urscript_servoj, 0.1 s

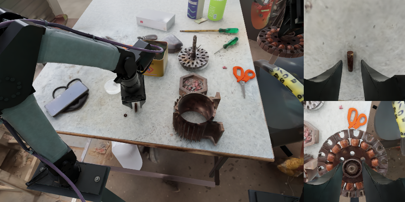R joints 10 90 98 -60 0 0, 369 -238 276, 61 12 -78, 19 -98 0, 30. L joints -29 99 55 -34 -12 -42, 274 171 20, 28 8 -96, 25 -97 -1, 31. Camera -86 6 564, 57 16 -81, 17 -98 -8
servoj([0.1806, 1.5690, 1.7128, -1.0474, -0.0051, 0.0003]) # right
rq_move(166) # right
servoj([-0.5070, 1.7280, 0.9661, -0.5958, -0.2078, -0.7386]) # left
rq_move(165) # left

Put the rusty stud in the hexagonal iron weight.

rq_move(255) # right
servoj([-0.5088, 1.7374, 0.9574, -0.5793, -0.2113, -0.7420]) # left
rq_move(164) # left
